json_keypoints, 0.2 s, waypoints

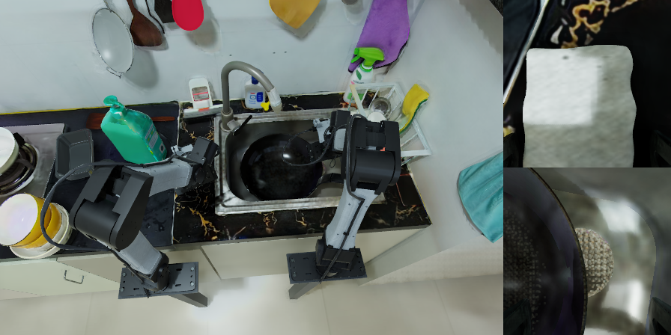R 390 -304 149, 44 -1 -90, 17 -98 9, 78. L 306 142 186, 43 19 -88, 38 -93 -2, 86. Camera -139 -17 1021, 49 -3 -87, -8 -100 -1
{"right": {"points": [337.4, -303.4, 256.2, 382.2, -256.1, 144.3, 398.5, -351.9, 152.9]}, "left": {"points": [253.8, 118.8, 291.5, 325.9, 92.9, 185.0, 285.7, 191.0, 186.8]}}

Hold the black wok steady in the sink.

{"right": {"points": [336.6, -303.2, 256.1, 381.7, -255.4, 144.4, 398.0, -351.8, 152.7]}, "left": {"points": [255.3, 121.8, 288.9, 325.9, 94.1, 181.8, 286.3, 192.8, 182.9]}}
